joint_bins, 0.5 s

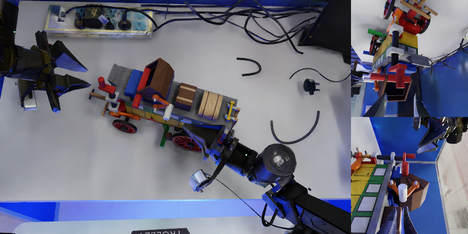R joints 34 63 12 51 -22 -92, 240 -66 199, 55 84 -2, 1 1 100, 8. L joints -8 90 89 -66 40 -119, 334 145 245, 17 -68 -71, 97 24 0, 32. Camera -4 10 856, 38 -7 -92, -4 -100 6

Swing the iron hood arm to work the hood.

129 130 129 129 129 128 24 128 128 128 128 128 128 92
